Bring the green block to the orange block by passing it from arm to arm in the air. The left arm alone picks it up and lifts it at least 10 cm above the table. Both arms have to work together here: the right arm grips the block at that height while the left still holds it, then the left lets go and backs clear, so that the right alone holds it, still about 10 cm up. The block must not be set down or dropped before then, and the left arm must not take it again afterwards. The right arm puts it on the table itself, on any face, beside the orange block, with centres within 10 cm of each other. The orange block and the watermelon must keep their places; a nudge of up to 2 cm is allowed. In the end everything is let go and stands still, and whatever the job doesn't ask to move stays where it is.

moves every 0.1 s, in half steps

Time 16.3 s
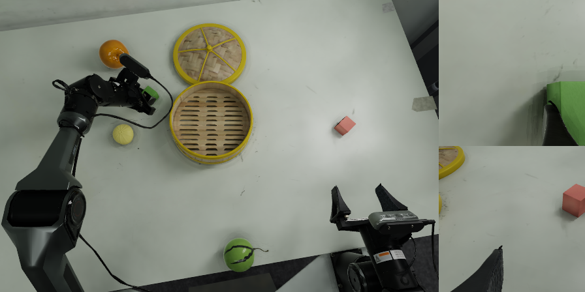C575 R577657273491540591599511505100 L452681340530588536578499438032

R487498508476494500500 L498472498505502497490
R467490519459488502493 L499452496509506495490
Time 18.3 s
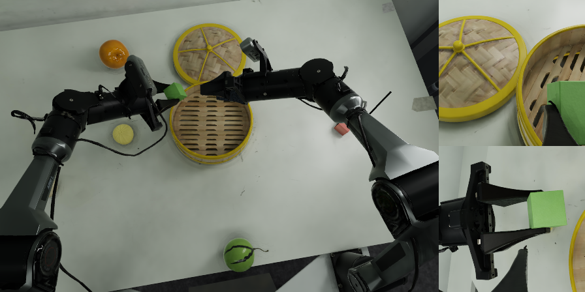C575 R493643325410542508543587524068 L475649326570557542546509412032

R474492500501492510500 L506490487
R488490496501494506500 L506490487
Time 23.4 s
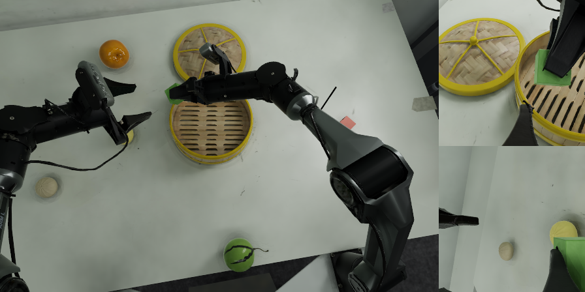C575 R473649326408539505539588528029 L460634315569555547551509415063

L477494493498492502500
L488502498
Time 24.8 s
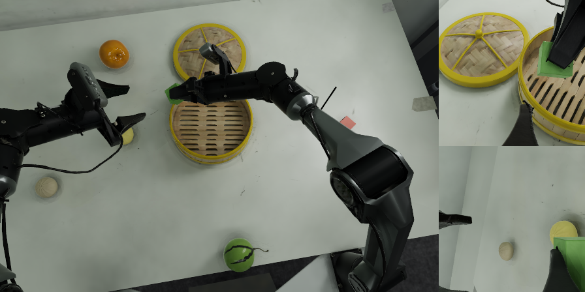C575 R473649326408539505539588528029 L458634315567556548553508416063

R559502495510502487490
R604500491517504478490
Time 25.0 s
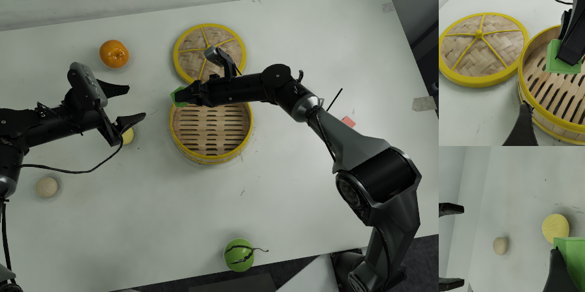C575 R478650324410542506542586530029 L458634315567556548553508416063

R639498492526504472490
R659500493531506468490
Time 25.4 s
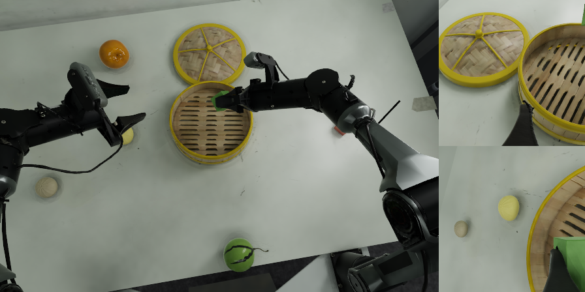C575 R504650321418555514555573541029 L458634315567556548553508416063

R667512494530508464490
R667514492530508462490
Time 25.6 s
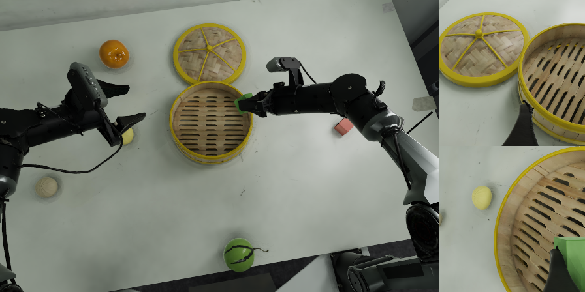C575 R517651320423561519562564545029 L458634315567556548553508416063

R669516494528508462490
R669518494526510459490
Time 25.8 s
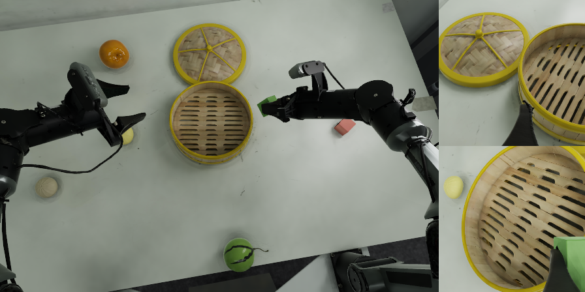C575 R531652319430567525569554548029 L458634315567556548553508416063

R669520492524510459490
R669522491522510459490
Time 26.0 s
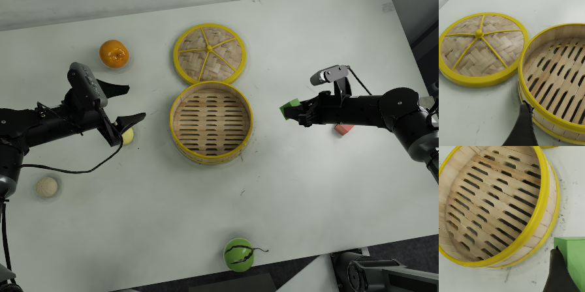C575 R544653317438572530575543550029 L458634315567556548553508416063

R669524491521510457490
R669526491517510456490
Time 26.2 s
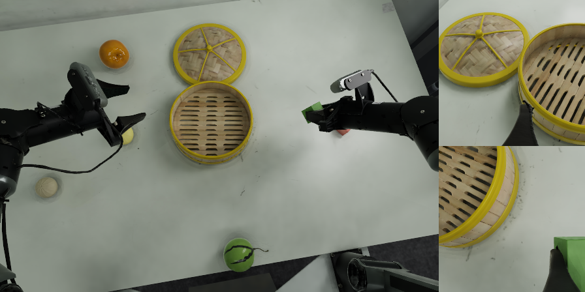C575 R555655316444576534579535550029 L458634315567556548553508416063

R669528491513510455490
R669532489506508456490
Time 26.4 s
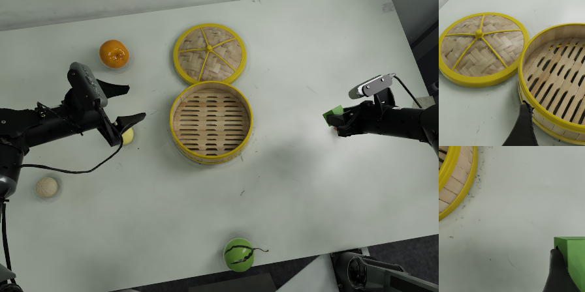C575 R571658315456581538584522549029 L458634315567556548553508416063

R669534489502508458490
R657538489498504461490
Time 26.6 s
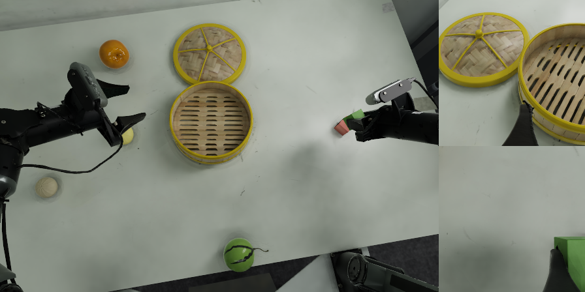C575 R584660313466586539587513548029 L458634315567556548553508416063

R645544491495502465490
R612548496492498473490
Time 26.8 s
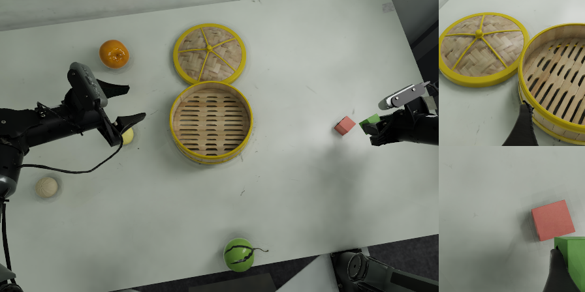C575 R595664312473589537587507548029 L458634315567556548553508416063

R583548500491496480490
R550532503496498487490
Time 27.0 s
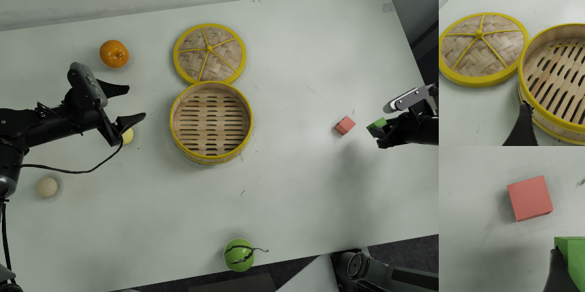C575 R600668311476591533587505550029 L458634315567556548553508416063

R529516506499500492490
R519504509
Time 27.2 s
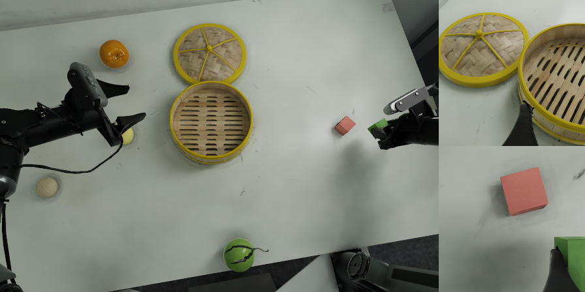C575 R601669311476591533586504550029 L458634315567556548553508416063

R517502509
R515502508
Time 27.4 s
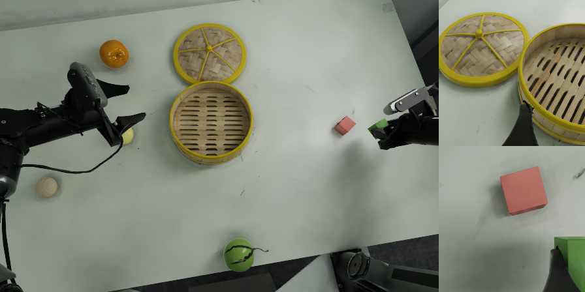C575 R601669311477592533586504551029 L458634315567556548553508416063

R515502508
R513502508
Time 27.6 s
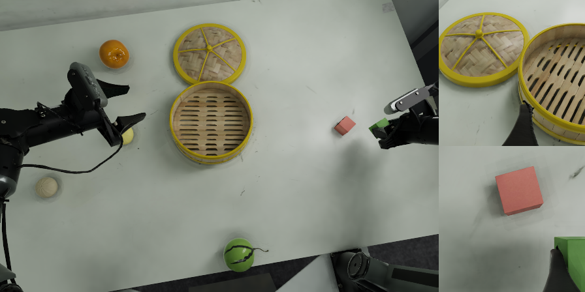C575 R602669311478592533586503550029 L458634315567556548553508416063

R509500505
R506500503
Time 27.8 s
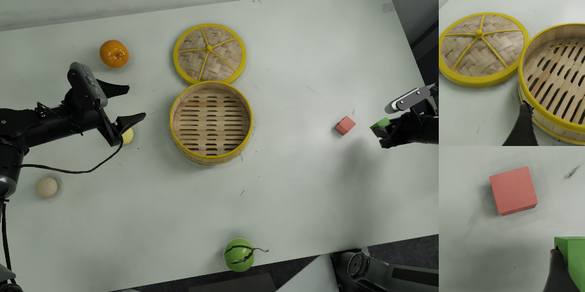C575 R603669312478592534587502550029 L458634315567556548553508416063

hold
hold
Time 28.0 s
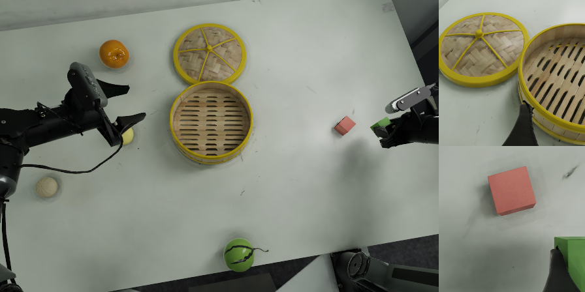C575 R603669312479592534587502550029 L458634315567556548553508416063

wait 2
R491524507
R484548514
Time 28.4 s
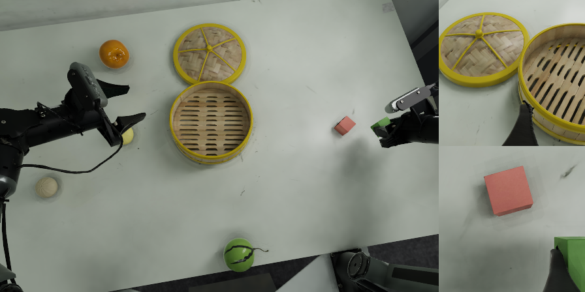C575 R604671313480592534587501549029 L458634315567556548553508416063

R484564510
R483568504
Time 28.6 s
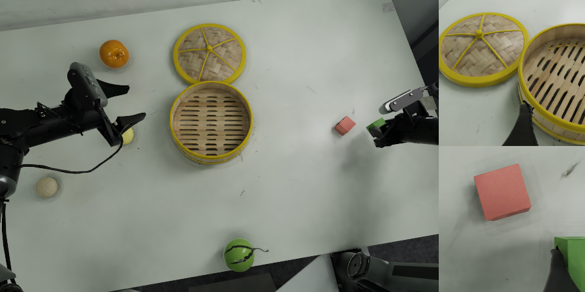C575 R604676313480592534588501548029 L458634315567556548553508416063

R486556500
R486544500
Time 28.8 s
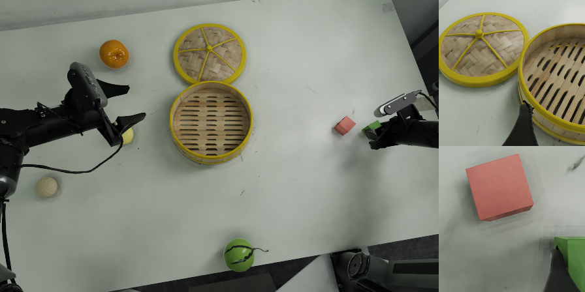C575 R603680314480592534588501548029 L458634315567556548553508416063

R486528498
R486518496
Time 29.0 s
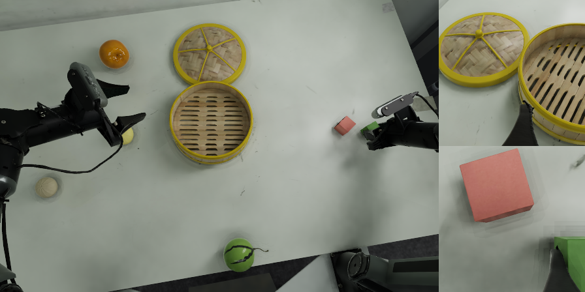C575 R603682314480592535588501548029 L458634315567556548553508416063

R486512496
R486508496
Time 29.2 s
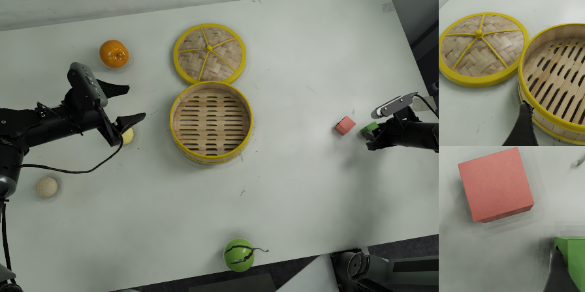C575 R604683314480592535588500548029 L458634315567556548553508416063

R484506496497498504528
R485504494497498504528
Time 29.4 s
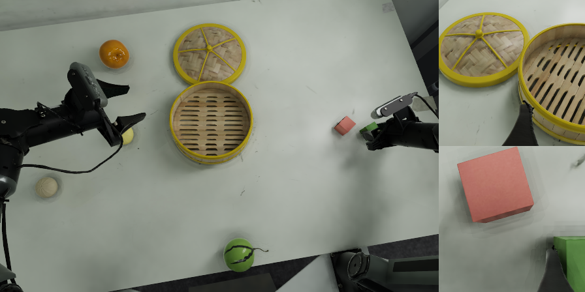C575 R604683314480592535588501548043 L458634315567556548553508416063

R487484492499498504522
R487466492
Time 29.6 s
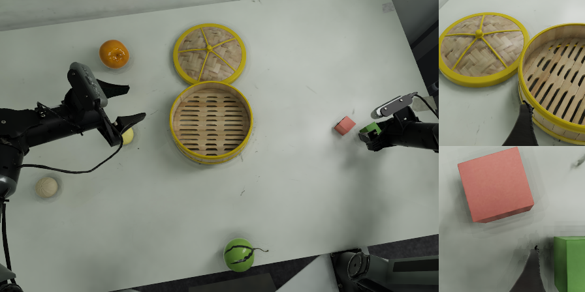C575 R603683314480592535588501548055 L458634315567556548553508416063

R497428479
R509394465
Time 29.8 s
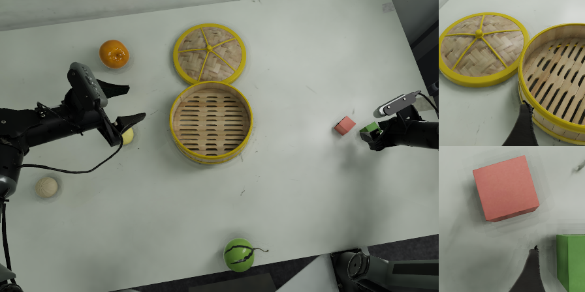C575 R603677313479591535587501549055 L458634315567556548553508416063

R516390458
R521404453
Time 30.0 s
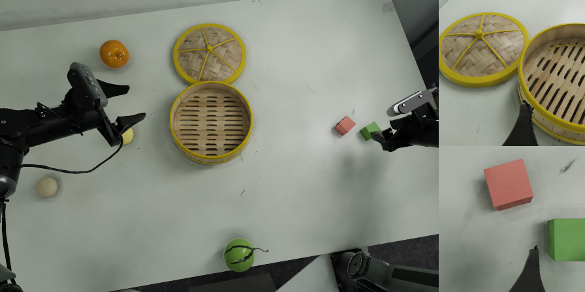C575 R605668310479591535587501549055 L458634315567556548553508416063

R511442465
R503470478
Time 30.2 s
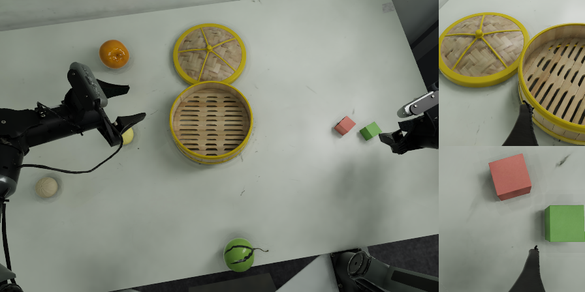C575 R606664307479591535587502549055 L458634315567556548553509416063

R499486490
R499488494
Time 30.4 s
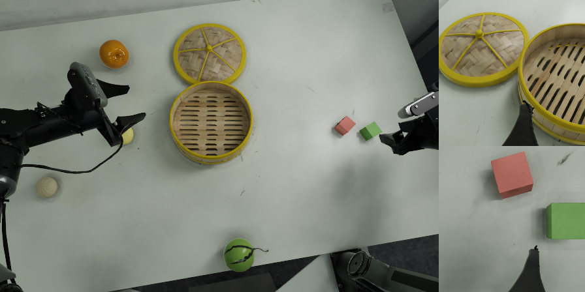C575 R606664307479591534587502549055 L458634315567556548553508416063

R499488494
R499488496
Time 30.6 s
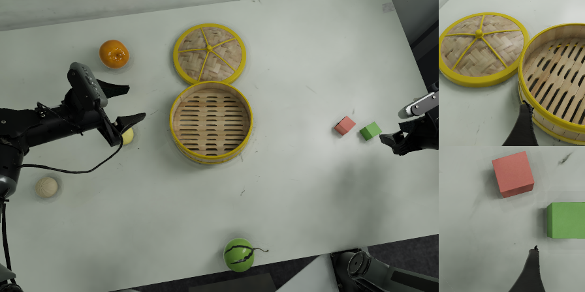C575 R606663307478591534587502549055 L458634315567556548553509416063

R501490496
R500494498
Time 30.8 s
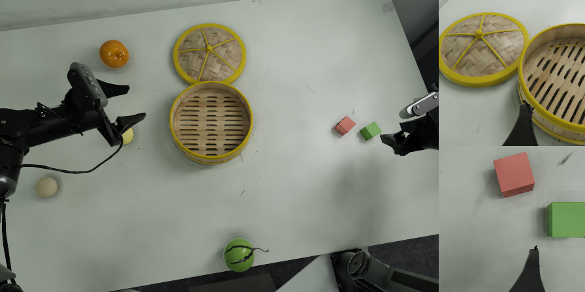C575 R606663306478591534587502550055 L458634315567556548553509416063

hold
hold
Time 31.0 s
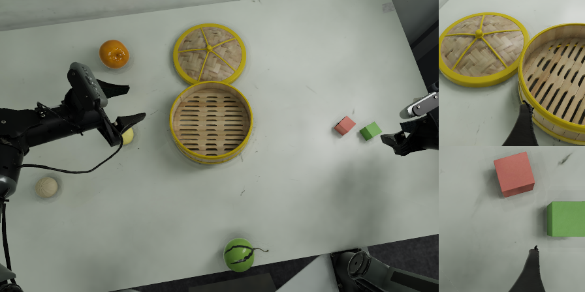C575 R606663306478591534587502550055 L458634315567556548553509416063

hold
hold
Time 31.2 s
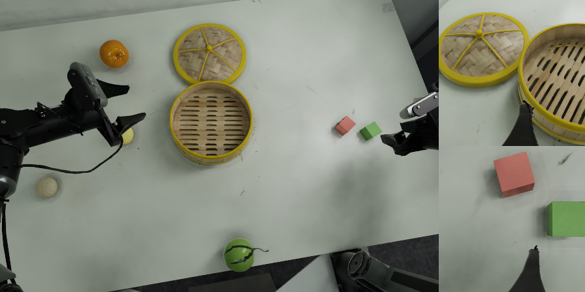C575 R606662306478591534587502550055 L458634315567556548553509416063

hold
hold
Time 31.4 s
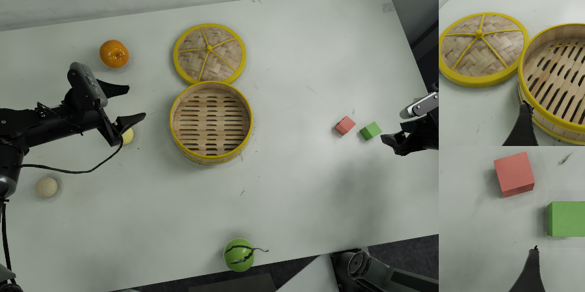C575 R606662306478591534587502549055 L458634315567556548553509416063

hold
hold
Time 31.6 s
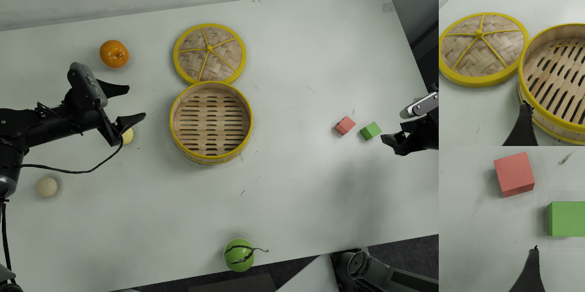C575 R606662306478591534587502549055 L458634315567556548553509416063

hold
hold
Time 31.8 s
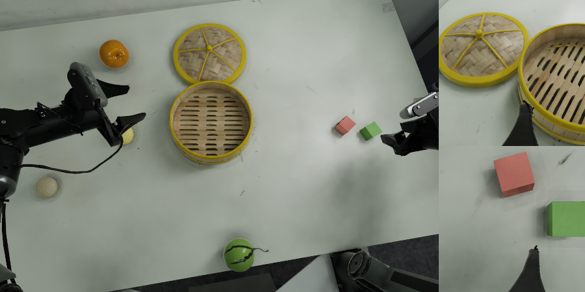C575 R606662306478591534587502549055 L458634315567556548553509416063

hold
hold
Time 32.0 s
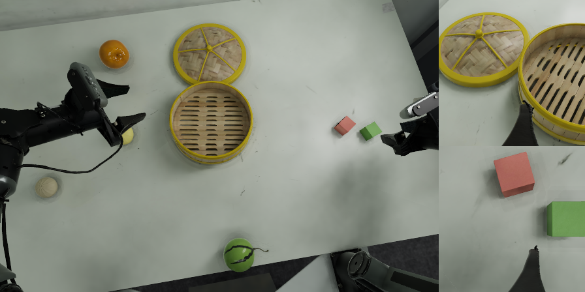C575 R606662306478591534587502549055 L458634315567556548553509416063

done
